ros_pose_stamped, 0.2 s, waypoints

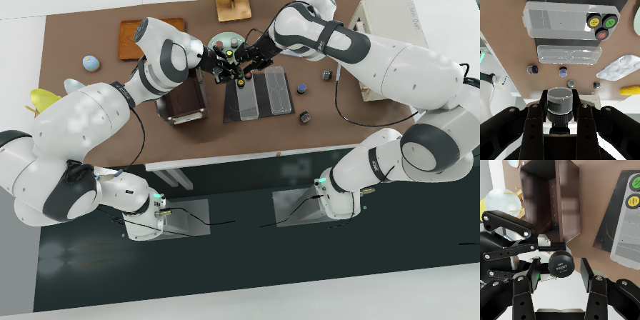R 358 -39 259, -6 71 -71, 6 -70 -71, 57. L 357 -18 242, 6 -68 -73, 100 8 0, 33. Camera -209 7 1086, 28 -2 -96, -10 -99 -1
right_pose: {position: {x: 0.3583, y: -0.0394, z: 0.2588}, orientation: {x: -0.923, y: -0.038, z: 0.017, w: 0.383}}
right_gripper: {position: 0.0567}
left_pose: {position: {x: 0.3569, y: -0.0182, z: 0.2423}, orientation: {x: 0.632, y: 0.683, z: -0.246, w: 0.269}}
left_gripper: {position: 0.0326}

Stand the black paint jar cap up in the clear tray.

right_pose: {position: {x: 0.3583, y: -0.0393, z: 0.2588}, orientation: {x: -0.923, y: -0.037, z: 0.017, w: 0.382}}
right_gripper: {position: 0.0167}
left_gripper: {position: 0.0000}
